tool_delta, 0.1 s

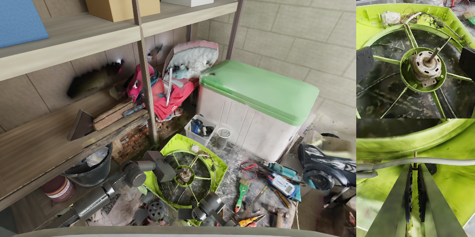R 89 984 327, 0 94 33, 100 0 1, 5. L -5 810 517, 62 64 46, 60 0 -80, 94. Base. Camera 1023, 1 67 74, 100 -1 0

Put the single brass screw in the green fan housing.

R500501503500500500495 L500500500500500500500 B500500500
